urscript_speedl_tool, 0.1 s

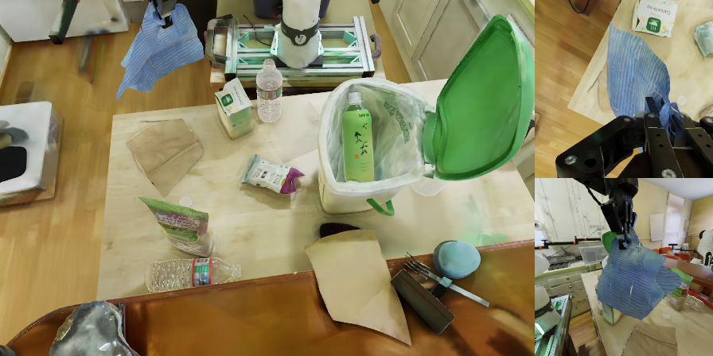R -191 419 542, 1 100 0, 60 -1 -80, 9. Camera 779, -1 89 46, 100 1 0

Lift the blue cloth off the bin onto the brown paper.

speedl(in_tool([-0.068, -0.086, 0.094, 0.00, -0.01, 0.44]), a=5)
rq_move(255)
